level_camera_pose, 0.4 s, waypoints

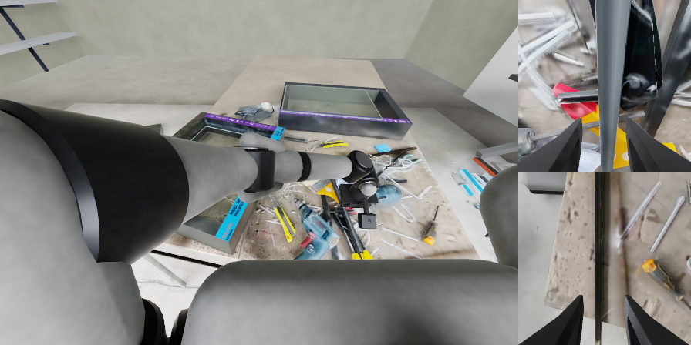R 540 400 176, -25 97 -2, -4 1 100, 31. L 308 531 366, 1 98 20, -100 1 3, 33. Base. Camera 588, 0 71 70, 100 0 0
R635600294475597498496501600031 L577633341501598520400501503033 B500500500

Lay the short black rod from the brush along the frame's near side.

L577634341501598520400501503000 B499501500
